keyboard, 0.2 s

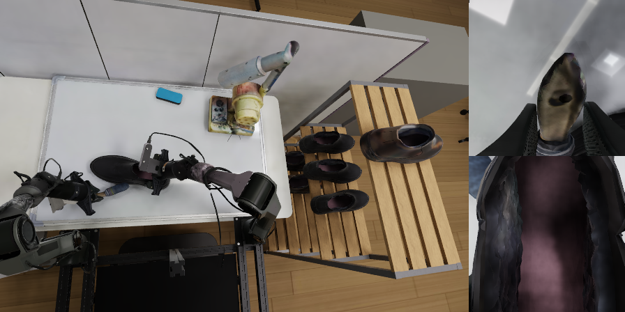R -83 963 217, -52 85 9, 13 -2 99, 75. L -260 1000 135, 41 91 3, -50 20 84, 26. Camera 1057, 23 93 30, 97 -24 0

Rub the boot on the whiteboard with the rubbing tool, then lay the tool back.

R> w1 x40 L> a20 f1 w6 e3 x26
